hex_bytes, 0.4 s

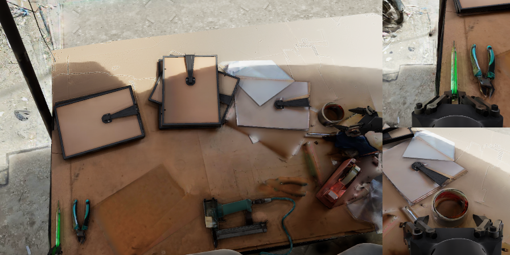R 544 1153 499, -47 74 48, 72 0 70, 89. L -426 1181 65, -9 76 64, 99 0 15, 12. Camera 1207, 0 93 37, 100 0 0

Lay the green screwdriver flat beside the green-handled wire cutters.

8BB8019688008008000007B68038568097FE7E8B39
